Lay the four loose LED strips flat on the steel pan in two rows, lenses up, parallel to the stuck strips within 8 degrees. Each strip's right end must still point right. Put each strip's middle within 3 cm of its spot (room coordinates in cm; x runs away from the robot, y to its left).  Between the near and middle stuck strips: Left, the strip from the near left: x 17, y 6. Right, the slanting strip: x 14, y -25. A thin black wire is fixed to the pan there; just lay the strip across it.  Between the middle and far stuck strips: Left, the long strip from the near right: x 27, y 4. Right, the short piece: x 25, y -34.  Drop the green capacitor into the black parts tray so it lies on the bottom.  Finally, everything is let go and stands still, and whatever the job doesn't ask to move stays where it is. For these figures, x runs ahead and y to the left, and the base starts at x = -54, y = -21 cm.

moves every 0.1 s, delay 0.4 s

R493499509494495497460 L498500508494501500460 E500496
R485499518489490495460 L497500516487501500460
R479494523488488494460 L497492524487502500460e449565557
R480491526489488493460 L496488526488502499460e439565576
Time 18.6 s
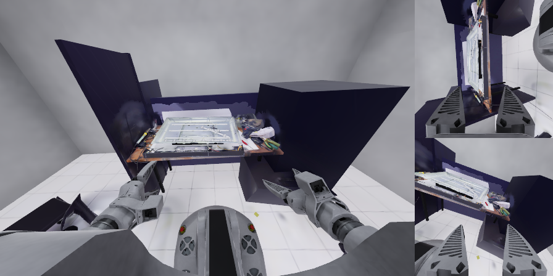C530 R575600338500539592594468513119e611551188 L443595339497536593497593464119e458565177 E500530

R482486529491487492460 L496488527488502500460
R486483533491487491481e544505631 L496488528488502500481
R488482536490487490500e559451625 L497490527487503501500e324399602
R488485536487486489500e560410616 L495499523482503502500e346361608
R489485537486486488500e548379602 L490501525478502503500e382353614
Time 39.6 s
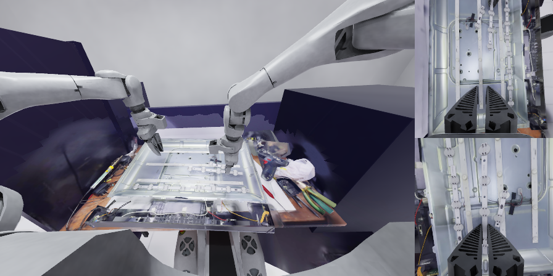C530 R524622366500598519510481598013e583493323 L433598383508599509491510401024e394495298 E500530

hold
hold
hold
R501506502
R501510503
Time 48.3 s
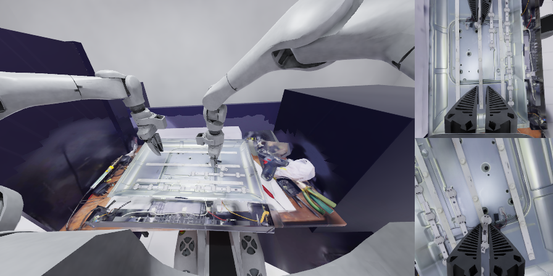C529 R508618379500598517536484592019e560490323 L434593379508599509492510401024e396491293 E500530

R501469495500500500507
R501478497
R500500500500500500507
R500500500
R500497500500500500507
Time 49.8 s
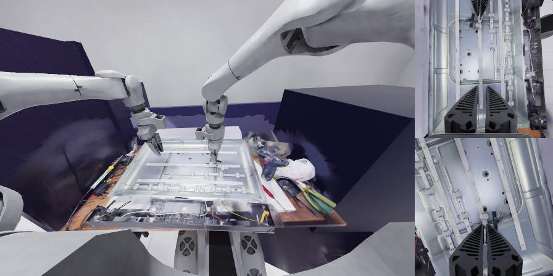C529 R508609377500598518536483592005e561484321 L434593379508599509492510401024e396491293 E500530

hold
R500499500500500500507
hold
R500499500500500500507
hold
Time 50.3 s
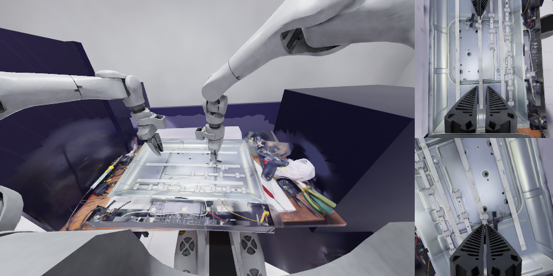C529 R508609377500598518536483592001e562484321 L434593379508599509492510401024e396491293 E500530

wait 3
R510503496500500500539
R518505494500500500539
R520504496500500500524
R512502499500500500505
R510502501
R511502500
R512502500
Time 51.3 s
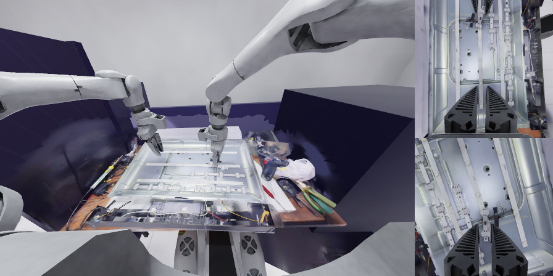C529 R513611375500599517535484592037e565482320 L434593379508599509492510401024e396491293 E500530

R510501501
R508501501
R507501502
R506501502
R506501502
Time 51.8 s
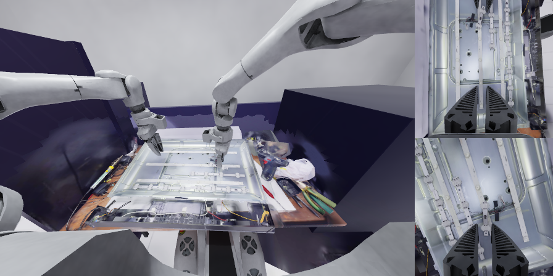C529 R517612374500599517535484592038e569481320 L434593379508599509492510401024e396491293 E500530

R507501501
R505501502
R503500503
R502500503
R502500503
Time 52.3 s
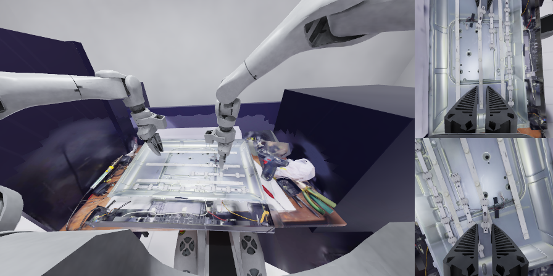C529 R520612373500599517535484592038e571481319 L434593379508599509492510401024e396491293 E500530

R502500503
R502500503
R502500503
hold
hold
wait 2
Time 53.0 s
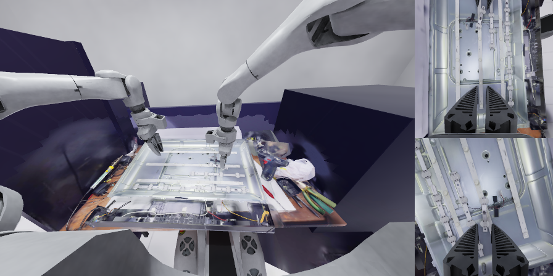C529 R520612373500599517535484592038e572481319 L434593379508599509492510401024e396491293 E500530

hold
R500504500
R500507501
R499510500500498500500
R499510500
R499507499
R499507499
R499507499500499500500
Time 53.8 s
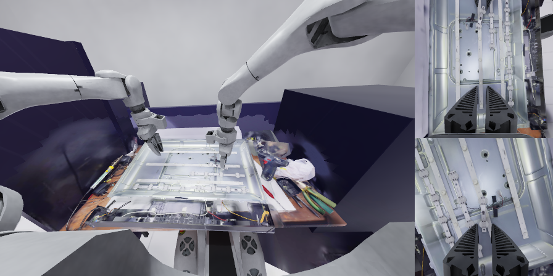C529 R521613374500598518535483592038e572481320 L434593379508599509492510401024e396491293 E500530

R499507500
R500507499
R500507499
R499506500
R499506500
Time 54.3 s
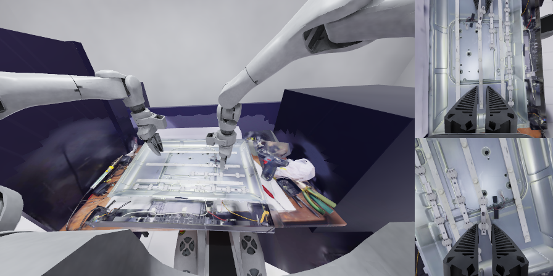C529 R520616375500598519533482593038e572483321 L434593379508599509492510401024e396491293 E500530

R500504500
R500502500
hold
hold
hold
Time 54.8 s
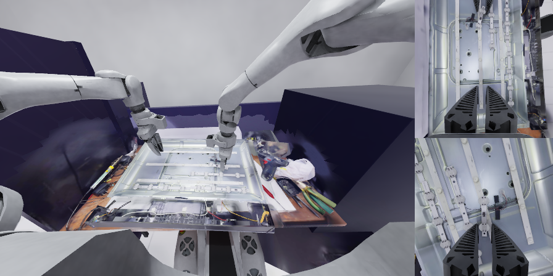C529 R520618375500598518533483593038e572484321 L434593379508599509492510401024e396491293 E500530

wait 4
R500501499499499500495
R500501499499499500495
R499501499500500500493
R499501498500501500493
R499501498500500500493
R499501497499500500493
R499501496499500500495
R499501496499500500495
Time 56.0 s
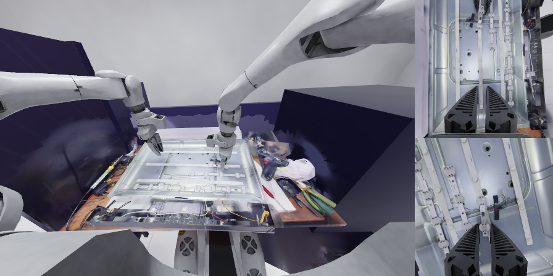C529 R521619376500598519533482593029e572485321 L434593379508599509492510401024e396491293 E500530

R499501497499500500507
R499501497
R499501497
R499501497
R499501497
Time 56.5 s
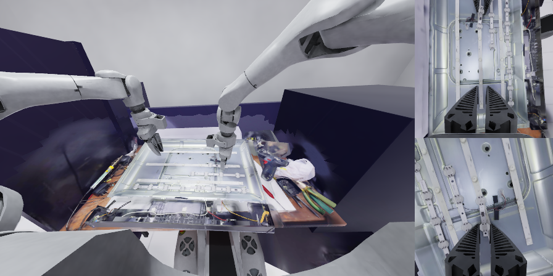C529 R521619376500598519532482593029e571485321 L434593379508599509492510401024e396491293 E500530

R499501497
R499501497
R499501497
R499495496
R499488495
R499480495
R498476495
R499484496
R499493498
R499498498
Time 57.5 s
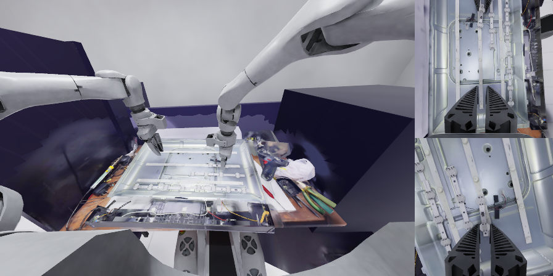C529 R521615374501598518532483593029e571483320 L434593379508599509492510401024e396491293 E500530

R499498498
R499498498
R498498498
R498499498
R498499498
R498499498
R498499498
R498498498
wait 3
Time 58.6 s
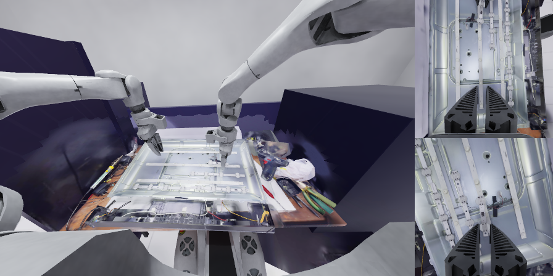C529 R521611374501598518532483593029e572480319 L434593379508599509492510401024e396491293 E500530

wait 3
R503500506e503501500
R511501520501497501500e509504501
R524502535502495502500e517508502
R535504539501493501500e523511502
R543504535500493499500e522513502
R543506525498494498500e519512502
R531505515498496498500e513509501
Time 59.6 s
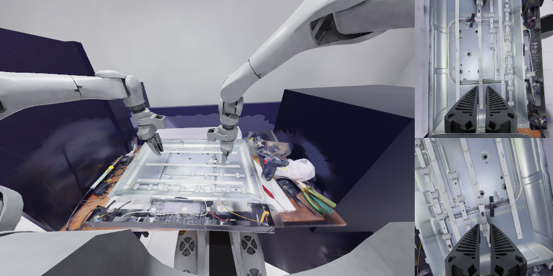C529 R525611380499598519529482594029e575481319 L434593379508599509492510401024e396491293 E500530

R514503507e506505501
R504502502
R502502501
R502502501
R502502501
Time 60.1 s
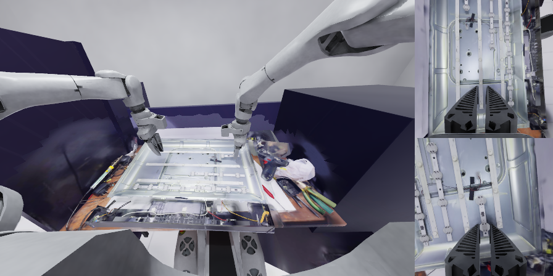C529 R540612391500598517519483597029e582485320 L434593379508599509492510401024e396491293 E500530

R503502501
R502501501
hold
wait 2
R501505502
R502510503
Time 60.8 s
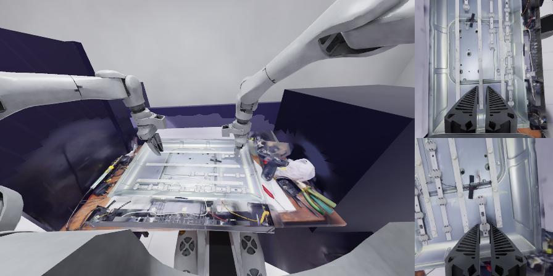C529 R541612391500599517519483597029e583486320 L434593379508599509492510401024e396491293 E500530

R502508502501500500514
R501503501501500500511
R500501499500500500506
hold
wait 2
R499492498
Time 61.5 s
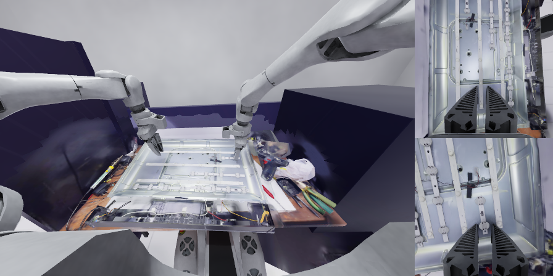C529 R542615392500598518519482597038e583486320 L434593379508599509492510401024e396491293 E500530

R500484497
R507473499501499500500
R513466502
R523463507504498499500
R530462510506497499500
R532462509506496499500
R531461509506496499500
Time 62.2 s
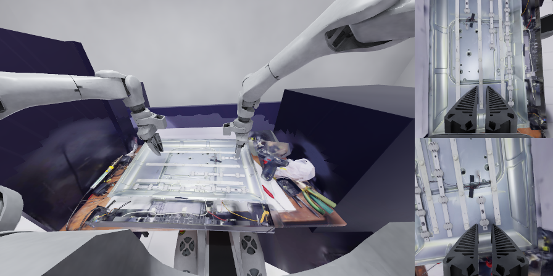C529 R544606391500598518518482597038e586481317 L434593379508599509492510401024e396491293 E500530

R530461508506497499500
R531461508506497499500
R531461508505496499500
R530461508505496500500
R530461509506497500500e526498476
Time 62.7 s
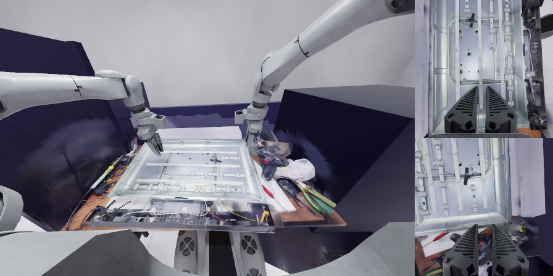C529 R560589396501596528512473595038e596471306 L434593378508599509492510401024e396491293 E500530

R530462509506497499500e527502477
R531463508506497500500
R531463508506497500500
R531461508506497499500
R531460509506497499500e521509481
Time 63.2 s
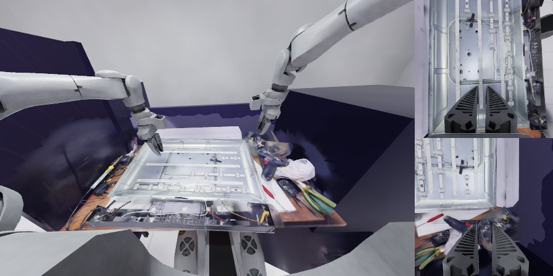C529 R577571400502593536505464593038e606467295 L434593378508599509492510401024e396491293 E500530

R518474506504498500500e516510489
R505491503
R500498501
hold
hold
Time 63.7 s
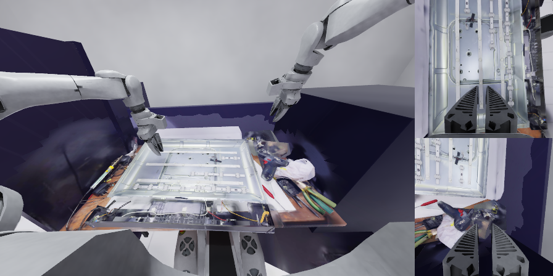C529 R592555403501590544500456590038e615468286 L434593378508599509492510401024e396491293 E500530

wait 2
L504500501500501499500e501500501
L515500504501501498500e504498504
L532499507502502496500e508495508
L547498509502503494500e513493512
L560497510503503493500e517491516
L569498508503503493500e521489518
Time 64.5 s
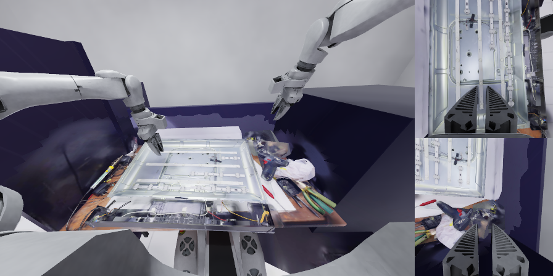C529 R592555404500590544500456590038e616469285 L436593379509599510492511401024e398490294 E500530

L577499503503503493500e526488520
L581500499502502493500e530487520
L581503493501501494500e534486520
L578507487501501495500e537485519
L572511480500500497500e540485517
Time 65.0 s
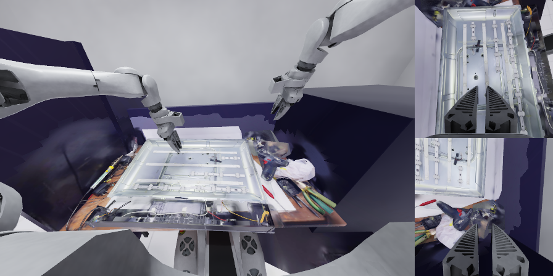C529 R592554404500590544500456590038e616469285 L468592384523596514489517402024e406486301 E500530

L565515474e543486516
L553521470499499503500e545488514
L542525466499498505500e546489511
L530528464499498507500e546490508
L518529462500498509500e545491505
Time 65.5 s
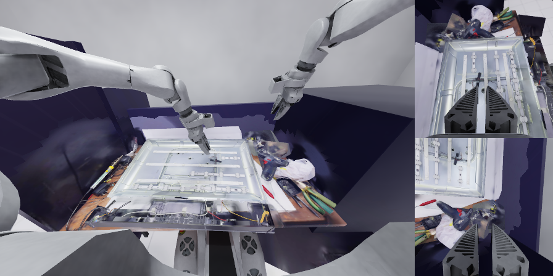C529 R592554404500590544500456590038e616469285 L507596377532594515492518402024e424479310 E500530

L508529463501498511500e543493502
L499527465501499512500e541495500
L491525467501500512500e538496499
L487521471502500512500e533497497
L485517476502500511500e529499497
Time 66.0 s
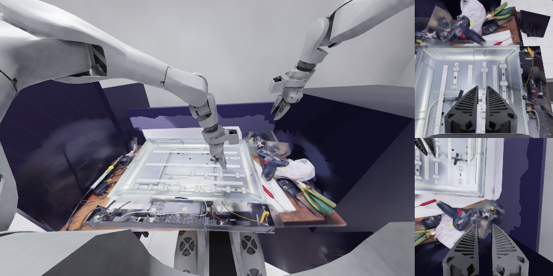C529 R592554404500590544500456590038e616469285 L522609359521597515495516401024e445474314 E500530

L485513481501501510500e523499497
L486509487501501507500e517499497
L491505493501500504500e509499498
L496501497e504500499
L498500499
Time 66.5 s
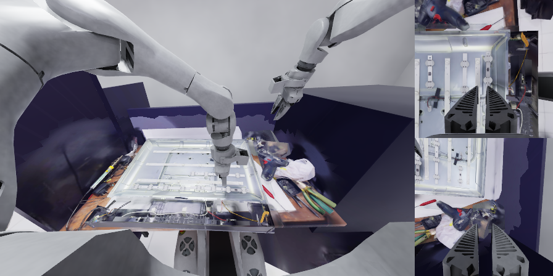C529 R592554404500590544500456590038e616469285 L517619345502599516493516402024e460473313 E500530

hold
hold
hold
hold
hold
